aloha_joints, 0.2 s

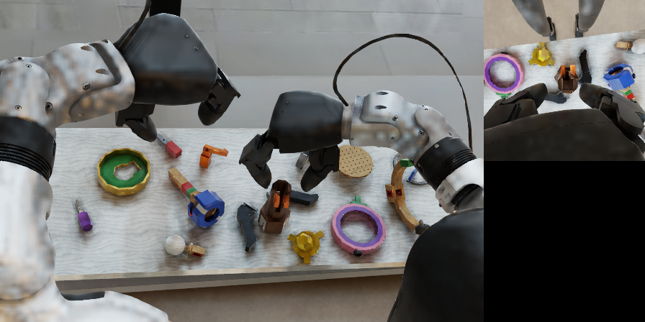R joints -71 -21 50 52 -21 -47 24, 329 18 145, -26 1 -97, 9 100 -1, 39, tips -22 74 125, -20 121 117, -53 60 56. L joints -116 87 -112 15 -11 -55 -2, 292 163 295, 22 -10 -97, 26 -95 16, 46, tips 4 55 129, 4 109 133, 42 40 58. Camera -135 202 780, 61 -16 -78, -8 -99 14
[-2.025, 1.515, -1.959, 0.260, -0.187, -0.952, -0.038, 0.49, 0.004, 0.055, 0.129, 0.004, 0.109, 0.133, 0.042, 0.040, 0.058, -1.240, -0.370, 0.873, 0.910, -0.360, -0.818, 0.419, 0.42, -0.022, 0.074, 0.125, -0.020, 0.121, 0.117, -0.053, 0.060, 0.056]

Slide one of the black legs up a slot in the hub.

[-2.038, 1.520, -1.950, 0.223, -0.174, -0.930, -0.034, 0.45, 0.004, 0.056, 0.129, 0.004, 0.108, 0.133, 0.042, 0.040, 0.058, -1.294, -0.415, 0.834, 0.898, -0.276, -0.823, 0.528, 0.47, -0.022, 0.075, 0.125, -0.020, 0.121, 0.117, -0.053, 0.060, 0.056]
